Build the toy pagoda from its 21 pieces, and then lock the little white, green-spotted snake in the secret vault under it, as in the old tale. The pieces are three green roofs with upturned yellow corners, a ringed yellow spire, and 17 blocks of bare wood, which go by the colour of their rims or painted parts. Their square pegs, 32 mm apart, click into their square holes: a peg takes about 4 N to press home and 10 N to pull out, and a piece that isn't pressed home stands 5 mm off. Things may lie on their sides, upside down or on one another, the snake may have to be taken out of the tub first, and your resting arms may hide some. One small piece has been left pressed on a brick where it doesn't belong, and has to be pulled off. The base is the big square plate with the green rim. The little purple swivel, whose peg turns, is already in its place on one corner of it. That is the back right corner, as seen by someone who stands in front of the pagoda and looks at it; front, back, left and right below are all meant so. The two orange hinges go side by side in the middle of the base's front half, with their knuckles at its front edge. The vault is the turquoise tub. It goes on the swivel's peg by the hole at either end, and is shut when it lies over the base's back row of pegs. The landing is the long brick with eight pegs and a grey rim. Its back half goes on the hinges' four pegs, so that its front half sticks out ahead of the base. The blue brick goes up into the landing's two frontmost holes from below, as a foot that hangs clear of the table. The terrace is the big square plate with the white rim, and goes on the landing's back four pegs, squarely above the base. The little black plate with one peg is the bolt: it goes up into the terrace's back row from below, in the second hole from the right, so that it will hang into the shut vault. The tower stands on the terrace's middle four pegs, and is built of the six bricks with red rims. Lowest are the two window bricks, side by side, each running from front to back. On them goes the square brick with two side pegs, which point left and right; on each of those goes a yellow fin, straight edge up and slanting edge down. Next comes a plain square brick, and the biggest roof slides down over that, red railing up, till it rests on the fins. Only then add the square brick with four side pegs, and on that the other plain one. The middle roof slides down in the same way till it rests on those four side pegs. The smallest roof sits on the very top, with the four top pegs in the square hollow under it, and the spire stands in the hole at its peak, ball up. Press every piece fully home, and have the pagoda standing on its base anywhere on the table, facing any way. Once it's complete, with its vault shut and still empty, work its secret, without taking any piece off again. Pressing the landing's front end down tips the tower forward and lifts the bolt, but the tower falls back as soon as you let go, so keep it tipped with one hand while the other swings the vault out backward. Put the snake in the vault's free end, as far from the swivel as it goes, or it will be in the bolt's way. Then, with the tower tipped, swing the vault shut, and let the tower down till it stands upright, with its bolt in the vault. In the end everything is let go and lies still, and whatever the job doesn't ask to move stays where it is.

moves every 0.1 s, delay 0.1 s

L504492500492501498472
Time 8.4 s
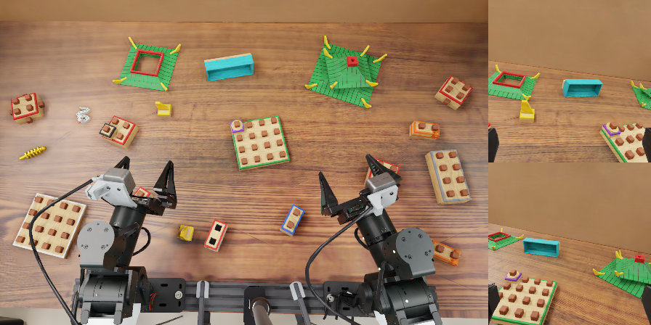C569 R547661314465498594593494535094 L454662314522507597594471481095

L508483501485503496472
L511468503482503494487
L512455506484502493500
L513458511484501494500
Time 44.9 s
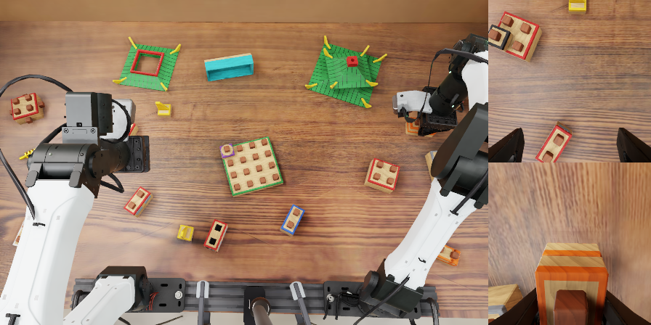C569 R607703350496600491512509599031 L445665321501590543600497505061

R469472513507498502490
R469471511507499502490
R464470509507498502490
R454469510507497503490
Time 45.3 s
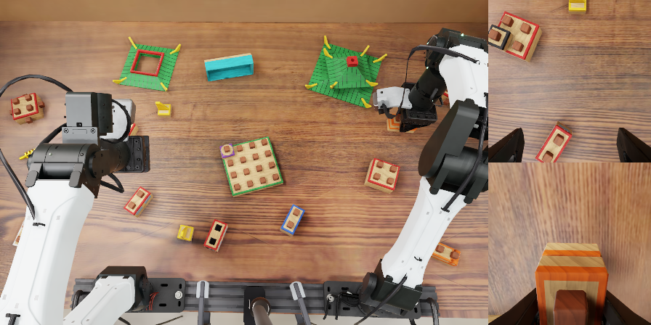C569 R596703352495599490507511599031 L445665321501590543600497505061

R463471508507497503490
R463474503505498504490
R462475500504498504490
R455474499504497504490
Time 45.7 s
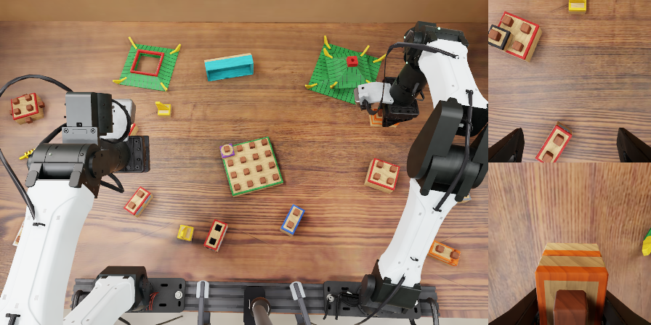C569 R585701354494599490502510599031 L445665321501590543600497505061

R463476500504498504490
R462476496503498504490
R461477494503498504490
R454476492503497504490
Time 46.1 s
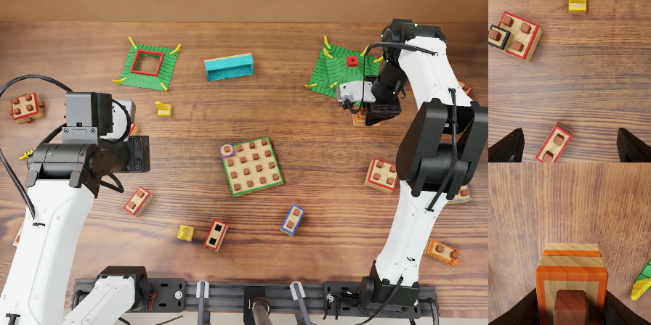C569 R574699354492599489498511599031 L445665321501590543600497505061

R463477494503498504490
R463477492503498505490
R462477490502498505490
R456476487502497505490
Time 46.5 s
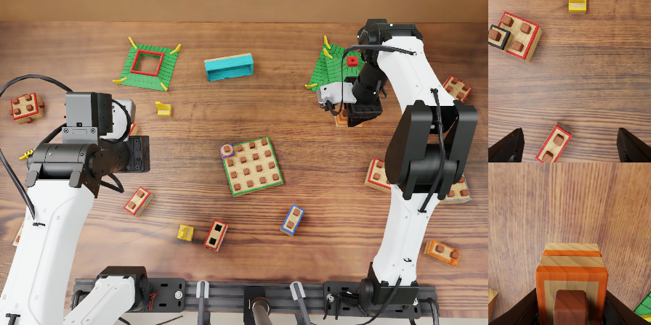C569 R562698353491599487493512599031 L445665321501590543600497505061

R463477490503498505490
R464477487502498505490
R464477485501498504490
R457477481501497504490
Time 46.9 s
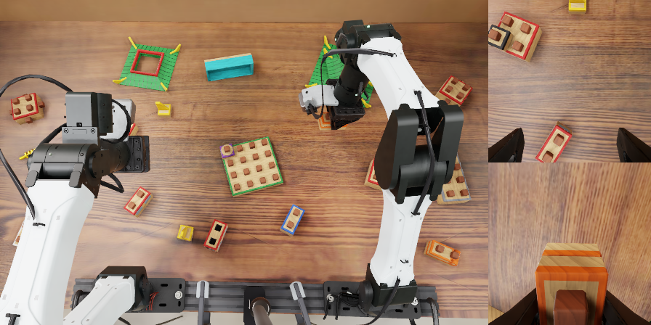C569 R551697350490598485488514598031 L445665321501590543600497505061

R465478486502498505490
R466477484502498505490
R465477481501498505490
R460477476500497505490
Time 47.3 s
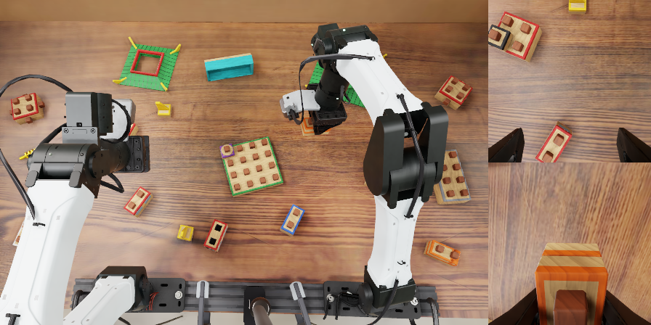C569 R541696346490598482483516597031 L445665321501590543600497505061

R467478481501498505490
R468478480501498505490
R468478477500498505490
R462477472499497504490
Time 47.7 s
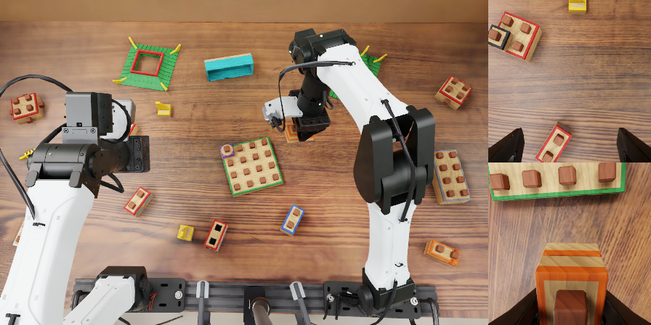C569 R531694341490597480479518596031 L445665321501590543600497505061

R469478477500498505490
R473484480501498505490
R477488482501499505490
R477491482501499504490
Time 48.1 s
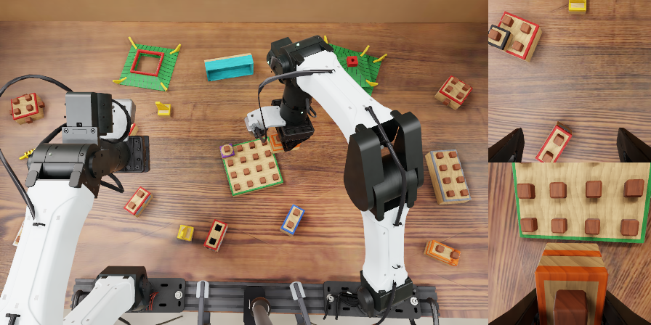C569 R522694334491596475474522594031 L445665321501590543600497505061

R477490484501499505490
R483492490502500505490
R489494495502501505490
R492495497502501504490
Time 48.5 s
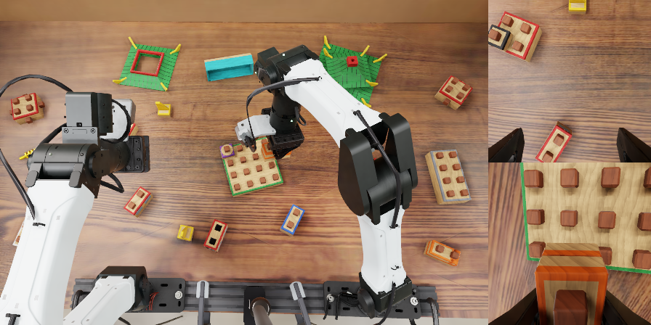C569 R517696331491596474472523593031 L445665321501590543600497505061

R493495497502501504490
R492496497502500504490
R493497496501500504490
R493497497501500504490
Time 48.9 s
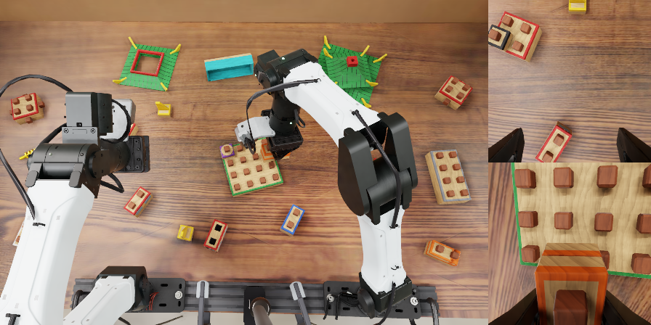C569 R517698331490596475473521594031 L445665321501590543600497505061

R493496496501500504490
R493494496500500503490
R493493496500500503490
R493492497501500504490
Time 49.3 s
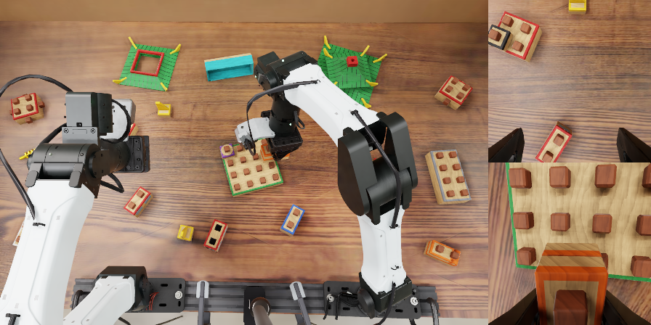C569 R516700331490596476473521594031 L445665321501590543600497505061

R492492497501500504490
R493492496500500503490
R493492496500500503490
R493492497501500504490
R493493498501500504490
R493492496500500503490
R493492496500500503490
R493492497501500504490
R493492498501500504490
R493492496500500503490
R493492496500500503490
R493492497501500504490
R493492498501500504490
R493492497501500503490
R493492496500500503490
R493492496500500503490
R493492497501500504490
R493493498501500504490
R493492497501500503490
R493492496500500503490
R493492496500500503490
R493492497501500504490
R493492498501500504490
R493492497501500503490
R493492496500500503490
R493492496500500503490
R493492497501500503490
R493492498501500504490
R493492497501500504490
R493492497501500503490
R494492496500500503490
R493492496500500503490
R493492497501500503490
R493492498501500504490
R493492497501500503490
R493492497501500503490
R493492497501500503490
R493492497501500503490
R493492497501500503490
R493492496500500503490
R494492497500500503490
R496493498501501503490
R497493500502501503490
R498493499
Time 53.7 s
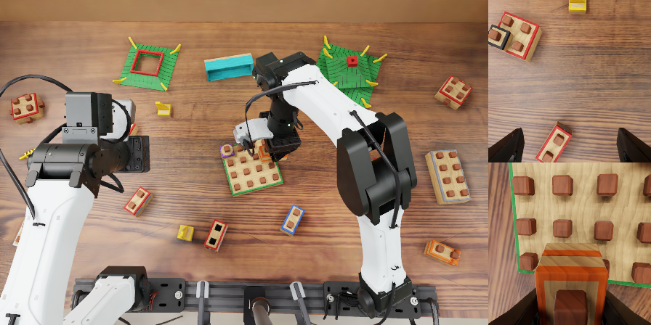C569 R515700331489596475472521594031 L445665321501590543600497505061

R497492500
R497491500
R498491500
R495494497
R493496495502499503490
R492496494502499503490
